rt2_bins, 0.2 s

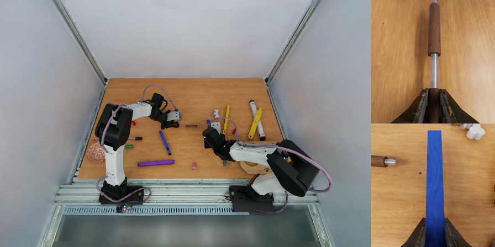R 287 -135 52, 70 6 -71, 9 -100 1, 14. L 366 53 34, -4 -71 -70, -100 1 4, 13. Camera -107 4 858, 51 0 -86, 0 -100 0

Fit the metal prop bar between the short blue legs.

0 128 136 121 128 128 129 255 128 128 128 128 128 128 255
